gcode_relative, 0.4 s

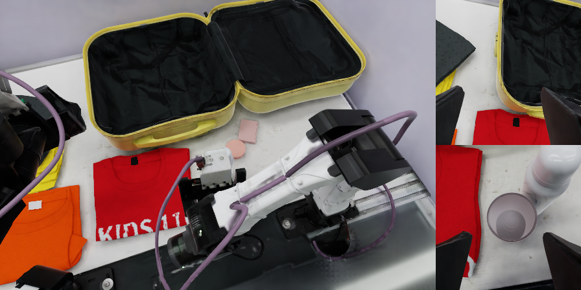R 119 -66 84, 85 -13 -51, -15 -99 0, 81. L 293 202 268, 97 -8 -24, -2 -97 25, 91. Camera -117 -8 719, 47 -15 -87, -31 -95 -1

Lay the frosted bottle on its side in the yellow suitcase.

T1 G91 G1 X7.6 Y-2.0 Z-10.5 A-0.1 B0.0 C-0.1 S79.8
